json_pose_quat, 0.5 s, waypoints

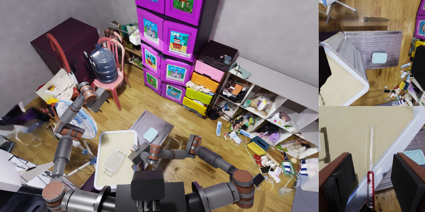R 312 113 403, 51 44 -74, 65 -76 0, 33. L 571 313 552, 20 -7 -98, 80 -57 20, 71. Camera -94 -34 1548, 54 -2 -84, -5 -100 0
{"right": {"position": [0.312, 0.113, 0.403], "rotation": [0.124, -0.875, -0.324, -0.337], "gripper": 0.033}, "left": {"position": [0.571, 0.313, 0.552], "rotation": [0.078, 0.882, 0.459, 0.072], "gripper": 0.071}}

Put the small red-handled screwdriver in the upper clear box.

{"right": {"position": [0.311, 0.116, 0.397], "rotation": [0.123, -0.878, -0.318, -0.336]}, "left": {"rotation": [0.078, 0.882, 0.458, 0.072], "gripper": 0.072}}
